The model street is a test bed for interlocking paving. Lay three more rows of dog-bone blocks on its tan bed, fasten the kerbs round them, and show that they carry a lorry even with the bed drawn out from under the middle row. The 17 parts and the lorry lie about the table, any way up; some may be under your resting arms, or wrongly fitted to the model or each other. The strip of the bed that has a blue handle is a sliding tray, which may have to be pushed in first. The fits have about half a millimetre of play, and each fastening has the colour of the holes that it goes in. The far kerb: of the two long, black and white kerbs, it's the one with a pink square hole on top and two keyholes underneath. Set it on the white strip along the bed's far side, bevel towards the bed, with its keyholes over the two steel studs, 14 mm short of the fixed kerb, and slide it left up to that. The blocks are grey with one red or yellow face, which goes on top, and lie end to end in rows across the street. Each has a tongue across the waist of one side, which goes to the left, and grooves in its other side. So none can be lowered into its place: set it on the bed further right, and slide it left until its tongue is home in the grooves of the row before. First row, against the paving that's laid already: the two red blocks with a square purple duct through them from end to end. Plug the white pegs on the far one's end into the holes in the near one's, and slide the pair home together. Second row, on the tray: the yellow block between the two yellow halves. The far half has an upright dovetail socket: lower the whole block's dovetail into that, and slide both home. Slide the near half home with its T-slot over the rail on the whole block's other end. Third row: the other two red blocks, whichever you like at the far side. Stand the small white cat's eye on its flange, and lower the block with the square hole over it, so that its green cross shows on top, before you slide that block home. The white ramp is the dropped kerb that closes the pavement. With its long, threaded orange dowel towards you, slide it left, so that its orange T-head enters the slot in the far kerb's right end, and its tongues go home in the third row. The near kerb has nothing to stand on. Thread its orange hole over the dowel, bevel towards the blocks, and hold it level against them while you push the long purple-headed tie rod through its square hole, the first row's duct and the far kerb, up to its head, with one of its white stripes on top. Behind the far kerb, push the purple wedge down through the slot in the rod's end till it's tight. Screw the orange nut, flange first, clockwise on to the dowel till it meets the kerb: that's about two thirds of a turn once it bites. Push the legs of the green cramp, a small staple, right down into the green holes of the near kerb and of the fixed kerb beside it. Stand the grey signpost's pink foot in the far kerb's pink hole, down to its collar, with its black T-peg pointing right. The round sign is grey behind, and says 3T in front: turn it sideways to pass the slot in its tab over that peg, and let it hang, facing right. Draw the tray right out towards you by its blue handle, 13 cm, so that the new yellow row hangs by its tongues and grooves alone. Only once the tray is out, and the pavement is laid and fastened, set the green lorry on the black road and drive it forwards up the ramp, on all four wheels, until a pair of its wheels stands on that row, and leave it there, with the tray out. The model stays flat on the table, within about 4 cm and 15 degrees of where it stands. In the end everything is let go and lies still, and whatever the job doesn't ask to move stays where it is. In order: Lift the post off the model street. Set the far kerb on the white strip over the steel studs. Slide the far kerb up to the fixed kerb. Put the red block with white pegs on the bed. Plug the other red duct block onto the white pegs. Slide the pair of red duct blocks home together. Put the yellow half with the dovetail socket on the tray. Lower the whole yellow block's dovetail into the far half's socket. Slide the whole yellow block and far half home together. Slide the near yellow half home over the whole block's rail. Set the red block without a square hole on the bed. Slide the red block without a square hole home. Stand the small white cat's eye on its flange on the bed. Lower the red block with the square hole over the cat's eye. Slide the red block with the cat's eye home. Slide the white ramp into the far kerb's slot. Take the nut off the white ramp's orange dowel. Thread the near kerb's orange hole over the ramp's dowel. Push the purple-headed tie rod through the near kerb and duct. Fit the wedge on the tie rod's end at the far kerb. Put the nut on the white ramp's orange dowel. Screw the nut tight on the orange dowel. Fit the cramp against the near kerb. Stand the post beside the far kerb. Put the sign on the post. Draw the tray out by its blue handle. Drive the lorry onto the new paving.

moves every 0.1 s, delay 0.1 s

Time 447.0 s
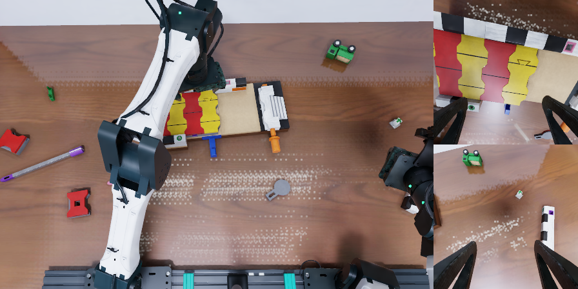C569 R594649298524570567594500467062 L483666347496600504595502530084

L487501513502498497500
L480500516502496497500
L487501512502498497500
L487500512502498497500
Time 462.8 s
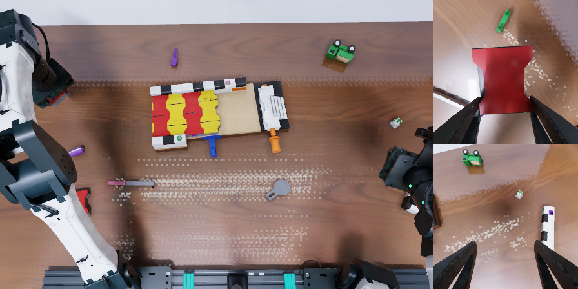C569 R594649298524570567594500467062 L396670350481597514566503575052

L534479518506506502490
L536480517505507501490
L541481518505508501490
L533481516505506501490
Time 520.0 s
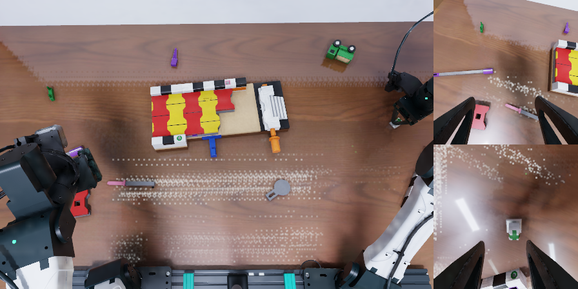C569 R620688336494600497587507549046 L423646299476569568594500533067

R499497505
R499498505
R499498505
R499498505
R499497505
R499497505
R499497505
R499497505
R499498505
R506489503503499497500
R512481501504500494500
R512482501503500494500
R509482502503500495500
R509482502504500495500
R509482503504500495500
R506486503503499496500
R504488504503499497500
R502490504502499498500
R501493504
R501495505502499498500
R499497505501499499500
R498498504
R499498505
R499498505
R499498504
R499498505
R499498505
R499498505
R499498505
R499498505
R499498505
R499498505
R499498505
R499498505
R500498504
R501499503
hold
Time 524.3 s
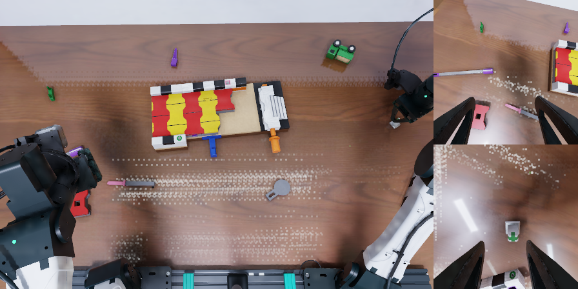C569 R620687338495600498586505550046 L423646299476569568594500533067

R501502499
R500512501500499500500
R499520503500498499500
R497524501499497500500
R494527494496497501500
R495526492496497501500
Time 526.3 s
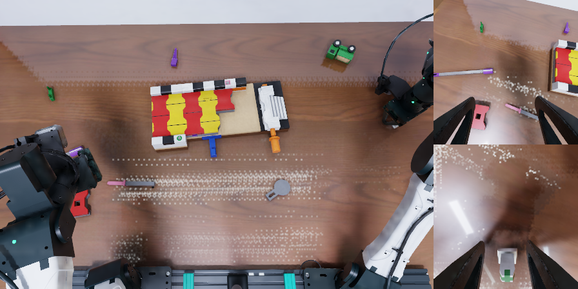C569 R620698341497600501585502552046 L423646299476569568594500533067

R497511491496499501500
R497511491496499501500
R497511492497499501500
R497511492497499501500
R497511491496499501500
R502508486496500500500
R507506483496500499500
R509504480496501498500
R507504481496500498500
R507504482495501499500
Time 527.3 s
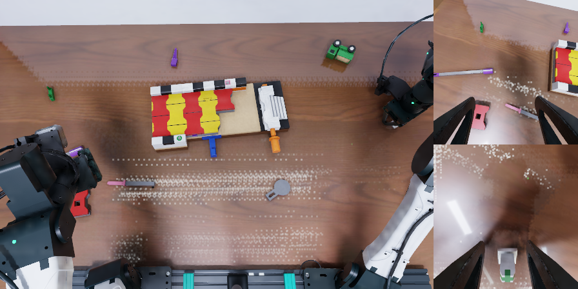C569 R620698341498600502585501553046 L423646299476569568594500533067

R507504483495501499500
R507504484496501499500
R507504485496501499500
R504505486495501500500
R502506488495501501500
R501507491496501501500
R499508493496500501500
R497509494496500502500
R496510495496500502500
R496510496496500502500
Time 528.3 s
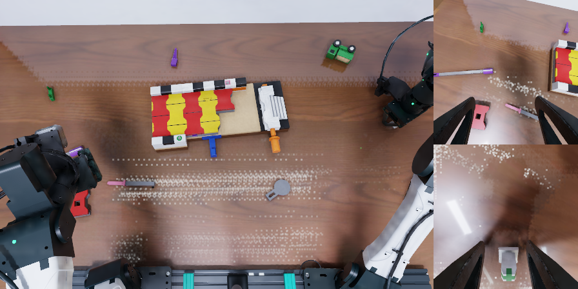C569 R620698340498600502584501553046 L423646299476569568594500533067

R497510495496500502500
R497510495496501502500
R497510495497501502500
R497511495497501502500
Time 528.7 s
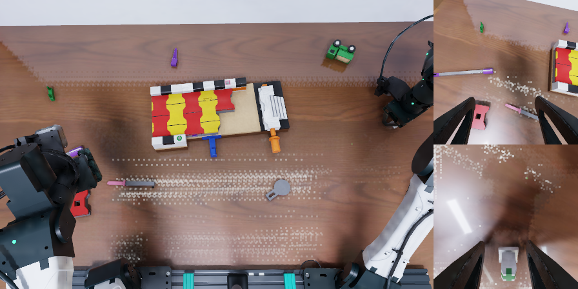C569 R620698340498600501584501554046 L423646299476569568594500533067

R497510495497500502500
R497510494496500502500
R497511494496501502500
R497510495497501502500
R497510495497501502500
R497510495497500502500
R497511494497500502500
R497511494497501502500
R497511493496501502500
R497511493496501502500
R497510494496501502500
R497510494496500502500
R497510495497500502500
R497511495497501502500
R502508490496501501500
R506507486495502500500
R509506483495503500500
R508506484495502500500
R506506485496502500500
R506506485496502500500
R506506484495502500500
R506506484495502501500
R504507487496502501500
R502508489496501501500
R500508491496501501500
R498509493497501502500
R496510495497500502500
R496511496497500502500
R497511495497501502500
R497511494497501502500
R497510494496501502500
R497510494496500502500
R497510495497500502500
R497511495497501502500
R497511495497501502500
R497510494497501502500
R497510494496500502500
R497511494496500502500
R497511495497501502500
R498510495497501502500
R497511495497501502500
R502509490496502501500
R506507485495502500500
R509506482495503500500
R508506484495502500500
R506506484495502500500
R506506485496502500500
R506506485495502500500
R506506484495502500500
R504507487496502501500
R502508489496501501500
R500508491496501501500
R498509493497501502500
R496510495497500502500
R496511496497500502500
R497511495497501502500
R497511494497501502500
R497511494496501502500
R497511494496501502500
R497511494497501502500
R498510495497500502500
R497511494496500502500
R497511494497501502500
R497511495497501502500
R497511494496501502500
R497511494496501502500
R497510495497501502500
R497510495497500502500
R502509490496501501500
R506507486495502500500
R509506483495503500500
R508506484495502500500
R507506485495502500500
R507506485496502500500
R507506485496502500500
R506506485495502500500
R504507486495502501500
R502508489496501501500
R500508491496501501500
R498509493497501502500
R496510495497500502500
R496511496497500502500
R497511495497501502500
R497510494497501502500
R497511494496501502500
R497511494496501502500
R497511495497501502500
R497510495497500502500
R497510494497500502500
R497511494496501502500
R497511494496501502500
R497510495497501502500
R497510495497500502500
R497511495497500502500
R497511495497501502500
R497511494496501502500
R497510494496501502500
R497510495497501502500
R498510495497500502500
R497510495497500502500
R502509490496502501500
R506507486495502500500
R509506483495503500500
R508506484495503500500
R506506484495502500500
R506506485495502500500
R506506484495502500500
R506506485495502500500
R504507487496502501500
R502508489496501501500
R500508491496501501500
R498509493497501502500
R496510495497500502500
R496511496497500502500
R497511495497501502500
R497511494497501502500
R497511494496501502500
R497511494496501502500
R497511494497501502500
R497510495497500502500
R497510494496500502500
R497511494496501502500
R497511495497501502500
R497510495497501502500
R497510495497501502500
R497510494497500502500
R497511494497500502500
R502509489495502501500
R506507484495502501500
R509506482495503500500
R507506483495502500500
R506506484495502500500
R506506484495502500500
R506506484495502500500
R506506484495502500500
R504507486496502501500
R501508489496501501500
R499508491496501502500
R498509493497501502500
R496510495497500502500
R494511497497500502500
R495511496497500502500
R496511496497500502500
R496511496497501502500
R496510496497501502500
R496510496497501502500
R496510496497500502500
R496510496497500502500
R497511496497500502500
R497511495497501502500
R497510496497500502500
R497511495497500502500
R497510495497501502500
R497511495497501502500
R494498498497500503500
R492485500497500503500
R492473505499499503500
R494462515504499502500
R501460512505500499500
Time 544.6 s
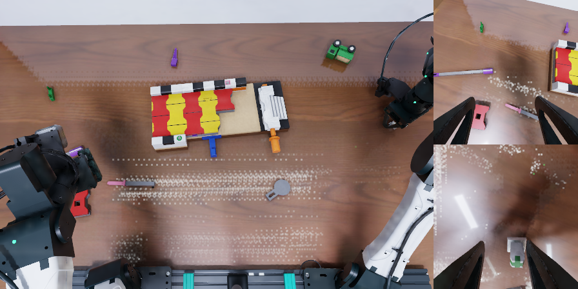C569 R618694337495600494584508553046 L423646299476569568594500533068

R508464505504501498500
R506479502503501499500
R506488505505501498500
R505494505505501498500
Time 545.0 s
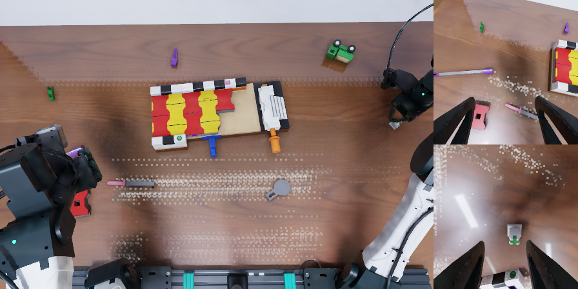C569 R619687338495600494584507553046 L423646299476569568594500533068

R503497503504501499500
R502497500
R502495501
R502493501
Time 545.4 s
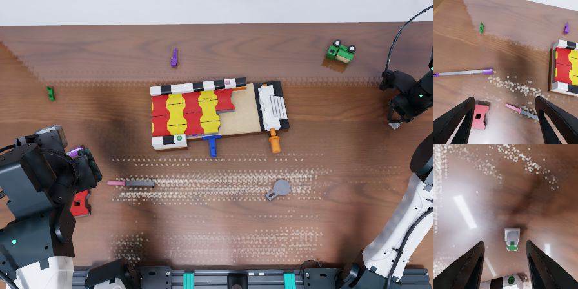C569 R619690339495600495584507554046 L423646299476569568594500533068

R503490502503501499500
R503489502503501499500
R503489502503501499500
R503489502503501499500
R503489502503501499500
R503489502503501499500
R503489502503501499500
R502490502503500499500
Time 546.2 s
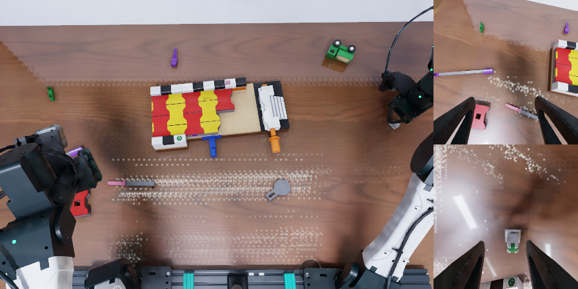C569 R619691338495600495584507553046 L423646299476569568594500533068

R501490503
R500491503
R500493502
R500493502
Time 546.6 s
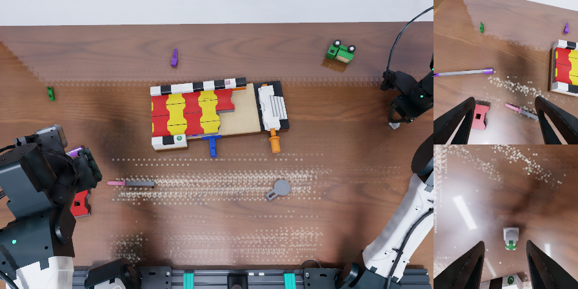C569 R619690339496600496585506553046 L423646299476569568594500533068

R500493502
R500493502
R500493502
R500493502
R500494502
R500496501
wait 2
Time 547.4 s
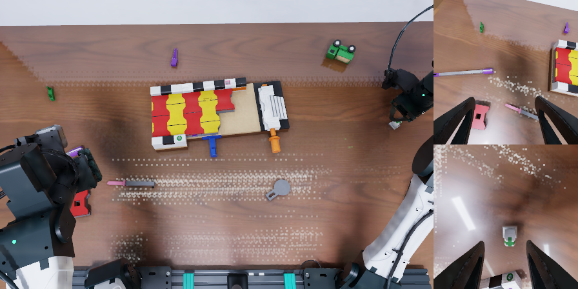C569 R620688339496600498585504553046 L423646299476569568594500533068

hold
R504495497500501499500
R509489494501501497500
R508489494501501497500
R506493495
R502499498
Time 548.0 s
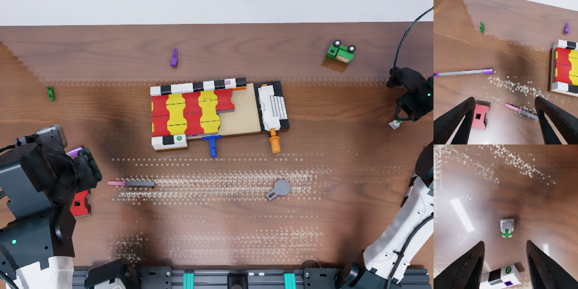C569 R621684338498600500585502552046 L423646299476569568594500533068

R500504497
R498507499
R496509500497499501500
R494511501497499501500
R494513502497499502500
R492514502497499502500
R491516503496498503500
R492516502496498502500
R492516503497498502500
R493516503497499502500
R493516502496499502500
R493516502496499502500
R493516502496499502500
R493516503497499502500
R493516503497499502500
R494514502497499502500
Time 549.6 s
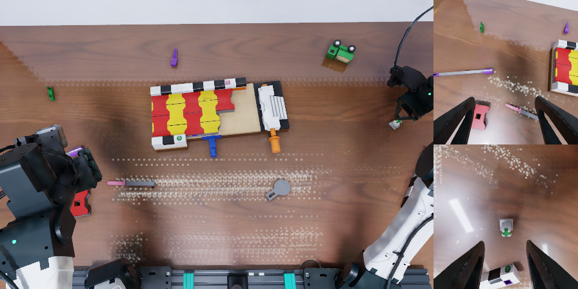C569 R621684339498600500585502552046 L423646299476569568594500533068

R495513501497499502500
R496513501497499502500
R496513502497499502500
R496513502497499502500
R496512502
R496511502
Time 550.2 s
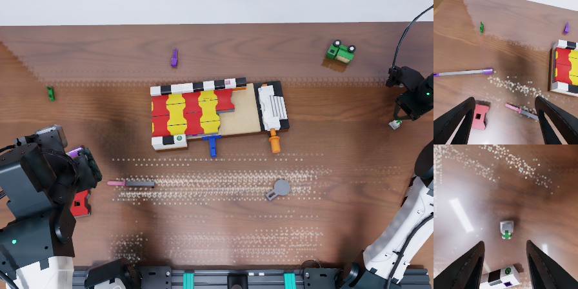C569 R621685339498600500585502553046 L423646299476569568594500533068

R496511502
R496512502
R496512501
R496512501
R496512501
R496512501
R496512501
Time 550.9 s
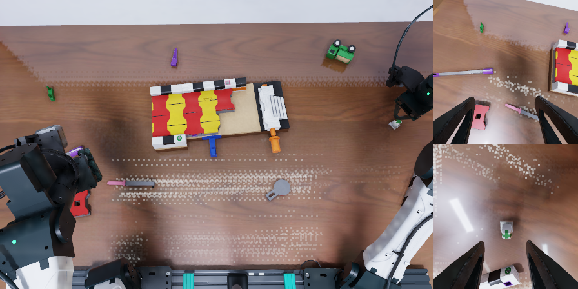C569 R621685339498600500585502553046 L423646299476569568594500533068

R496510501
R497505501
R498501502
R499499502
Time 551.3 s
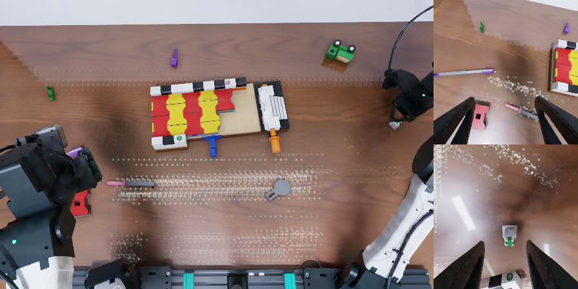C569 R620688339496600497585505553046 L423646299476569568594500533068

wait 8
R508495496501501498500
R515489492502503496500
R514489491501503496500
R512489491501502496500
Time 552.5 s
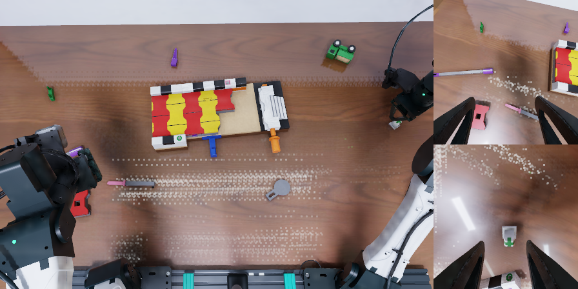C569 R620688339496600498585505553046 L423646299476569568594500533068

R511489492501502496500
R510489493501501496500
R507490495501501497500
R504492497
R502494498501500498500
R502495498500500499500
R500497499
R499499501501500500500
R498499501
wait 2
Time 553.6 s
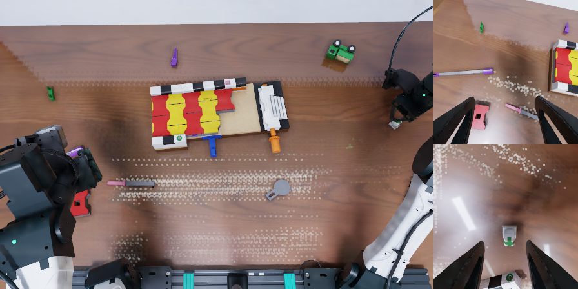C569 R620688339496600498585505553046 L423646299476569568594500533068

hold
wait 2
R507493495500501497500
R514486490500502496500
R514486491501502495500
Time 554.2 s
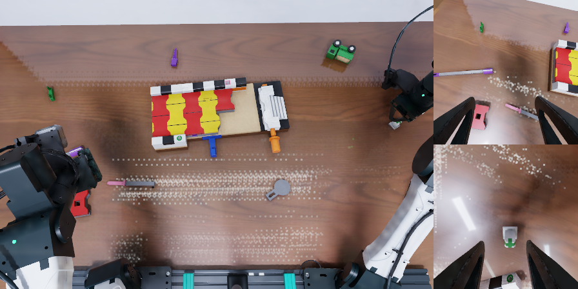C569 R619688339496600498584505553046 L423646299476569568594500533068

R512486493501502495500
R511485494501502496500
R511484496502502496500
R508487498502501497500
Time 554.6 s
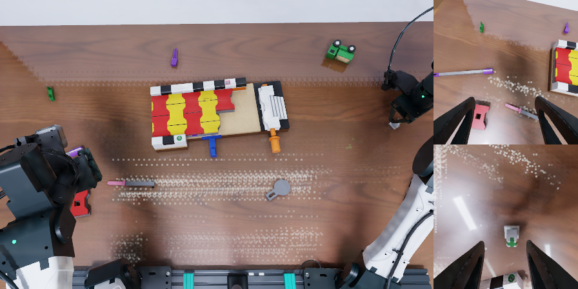C569 R619689338495600497585506553046 L423646299476569568594500533068

R506489499501501497500
R504491500501501498500
R503492501
R503494502501500498500
R501496503501500499500
R501496503
R501496503
R501496503
R502496503
R502496503
R502497502
R502498502
R501498501
R501498501
R501498501
R501498501
R501498501
R502498501
R502498501
R502498501
R502498501
R501502500
R501505500500499499500
R500508499
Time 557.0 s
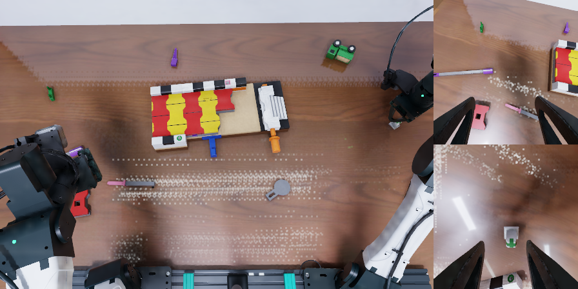C569 R619688339496600498584505553046 L423646299476569568594500533068

R499511497
R498514494
R498515493497498500500
R498513492497498500500
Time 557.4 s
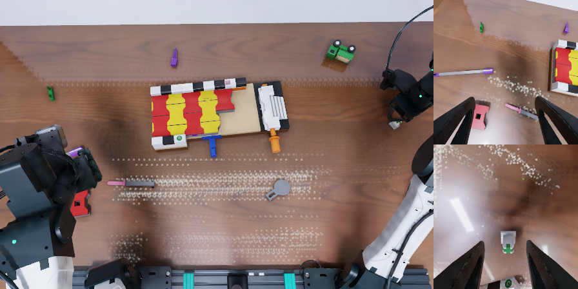C569 R619690340496600499584503554046 L423646299476569568594500533068

R499510493498498500500
R499508493498498500500
R499505494
R500503495
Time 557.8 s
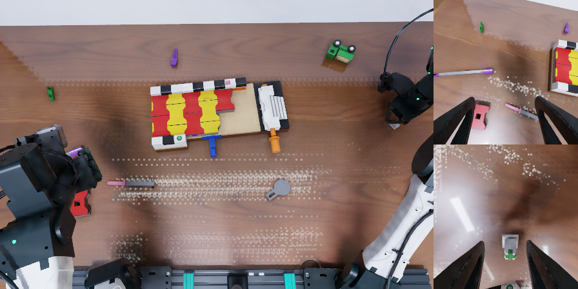C569 R619692339496600499584504554046 L423646299476569568594500533068

R500503495
R500503495
R500503495
R500503495
R500503495
R500503495
R500503495
R500501496
R501499498
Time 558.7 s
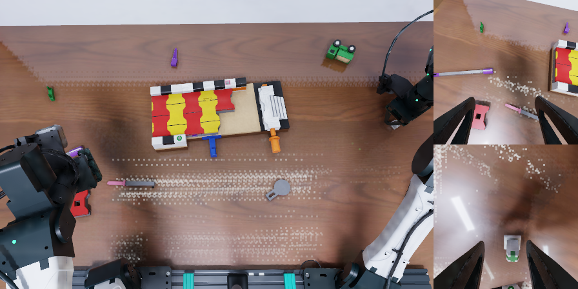C569 R619693339496600498583505555046 L423646299476569568594500533068

R501498499
R501498499
R501498499
R501498499
R502498499
R501498499
R501498499
R501498499
R502498500
R502497500
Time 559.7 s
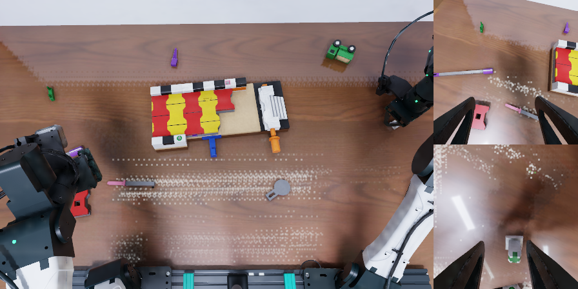C569 R618694338495600497583505555046 L423646299476569568594500533068

R502497500
R510490496500501497500
R517483491501502495500
R517483493501502495500
R514484494501502496500
R511485497502502496500
R508486498502502497500
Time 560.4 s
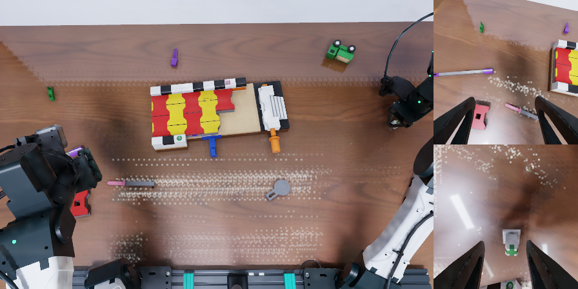C569 R620693337497600497583504555046 L423646299476569568594500533068

R504490500502501498500
R501493501501501499500
R499495501501501500500
R499496502501501501500
R497498503
R496500504501500501500
R494501505
R495501504
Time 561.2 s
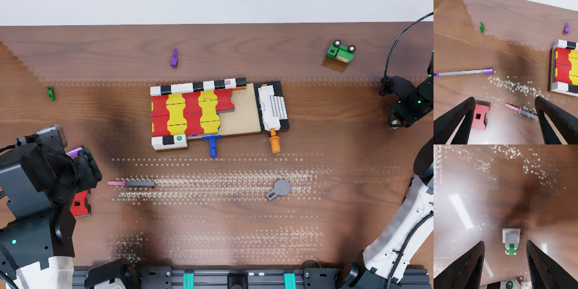C569 R620693337498600497583504555046 L423646299476569568594500533068

R496501504
R498501503
R498501502
R498501502
R498501502
R498501502
R498501502
R498501502
R498501502
R498501502
R498501502
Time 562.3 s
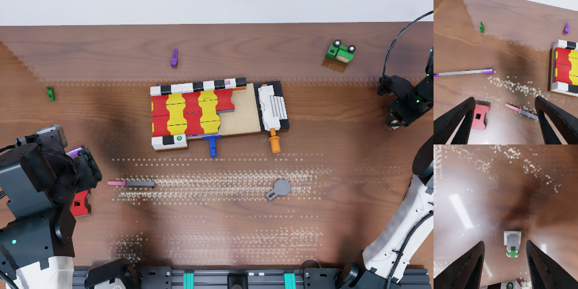C569 R619693338497600497583504556046 L423646299476569568594500533068

R499501502
hold
hold
hold
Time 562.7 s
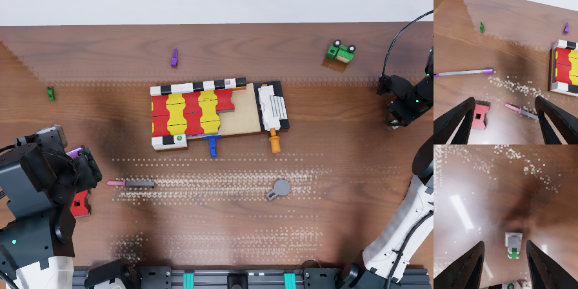C569 R619693338497600497583504555046 L423646299476569568594500533068

hold
hold
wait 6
R508493496500501499500
R516486492501502497500
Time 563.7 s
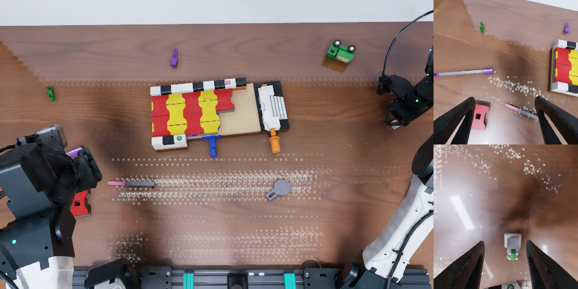C569 R619693338497600497583504555046 L423646299476569568594500533068

R515487493501502497500
R512488493500501497500
R510488495500501497500
R508488496501500497500
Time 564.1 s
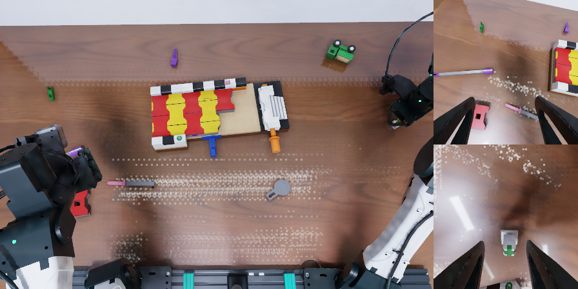C569 R620693338497600498584504554046 L423646299476569568594500533068

R505491498
R502494498500499498500
R500496498
R500498498500499499500
R498500499499499500500
R496502500
R494503501
R495503500
R497502499
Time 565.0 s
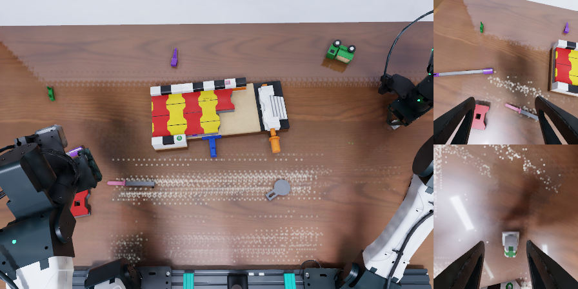C569 R619693338497600498583504555046 L423646299476569568594500533068

R499502498
R500502498
R500502498
R500502498
R500502498
R500502498
R500501498
R500502498
R500502498
R500502498
R500502498
R507496493500501499500
R514490488500501497500
R513490488
R511490489
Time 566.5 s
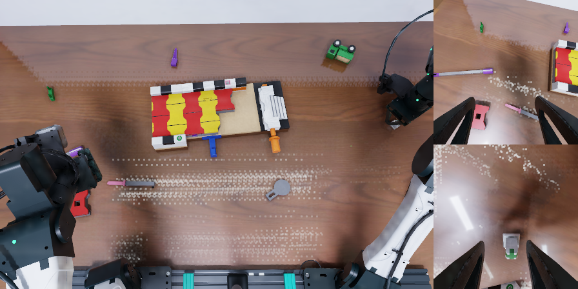C569 R619693338497600498584504555046 L423646299476569568594500533068

R508489492
R506489493
R503491495500499498500
R501492497500499499500
R500494498
R499495500500499500500
R498497500
R496499503
R496499503
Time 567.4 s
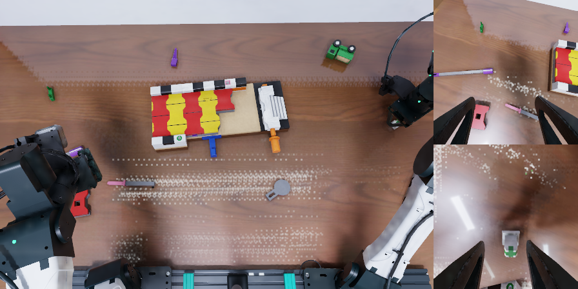C569 R620693338497600497584504554046 L423646299476569568594500533068

R497499502
hold
hold
hold
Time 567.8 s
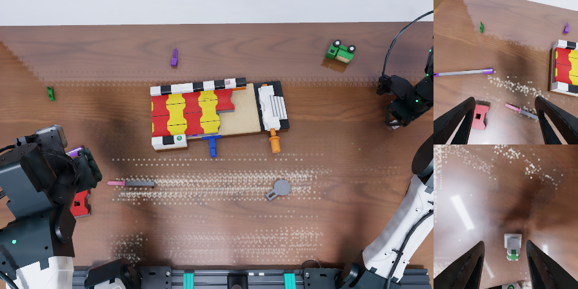C569 R619693338496600497583505555046 L423646299476569568594500533068

hold
hold
hold
hold
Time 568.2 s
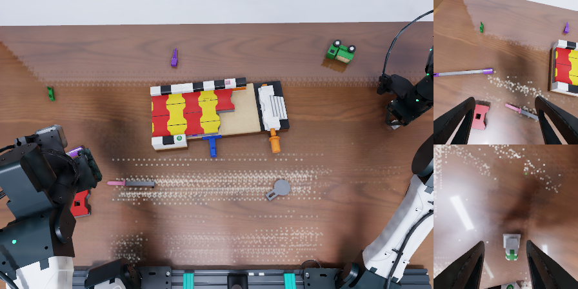C569 R619693339497600498583504555046 L423646299476569568594500533068

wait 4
R500505499
R500510499
R499510498
R498514496
R497516494
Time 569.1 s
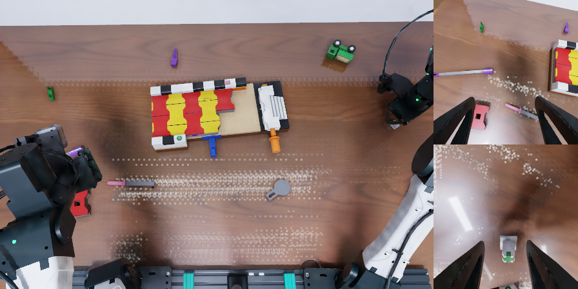C569 R620693340497600499583503555046 L423646299476569568594500533068

R497517493498500502500
R497518492497500502500
R497518492497500502500
R497518492497500502500
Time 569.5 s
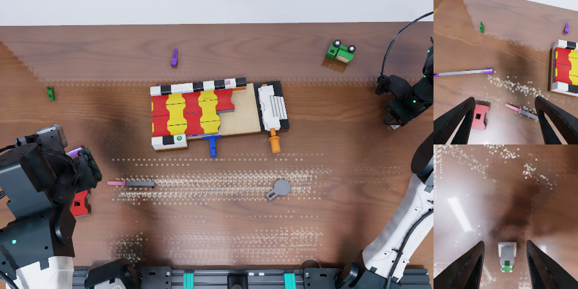C569 R620696340498600500583502555046 L423646299476569568594500533068

R497516492497500502500
R496512492
R496511492
R497511492
